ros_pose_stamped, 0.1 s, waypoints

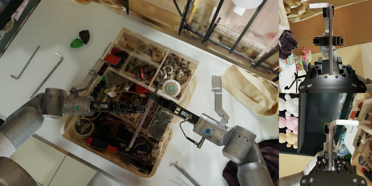R 377 159 297, -9 99 -7, 19 -6 -98, 9. L 328 177 284, 50 -85 14, -18 6 98, 33. Camera 157 48 1135, 24 17 -96, 60 -80 0
right_pose: {position: {x: 0.3773, y: 0.1587, z: 0.2971}, orientation: {x: -0.726, y: -0.098, z: -0.032, w: 0.680}}
right_gripper: {position: 0.0088}
left_pose: {position: {x: 0.3275, y: 0.1766, z: 0.2839}, orientation: {x: 0.641, y: 0.132, z: 0.245, w: 0.715}}
left_gripper: {position: 0.0326}

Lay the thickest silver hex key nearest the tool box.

right_pose: {position: {x: 0.3774, y: 0.1589, z: 0.2976}, orientation: {x: -0.726, y: -0.099, z: -0.032, w: 0.680}}
right_gripper: {position: 0.0000}
left_pose: {position: {x: 0.3363, y: 0.1617, z: 0.2886}, orientation: {x: 0.637, y: 0.131, z: 0.246, w: 0.719}}
left_gripper: {position: 0.0318}
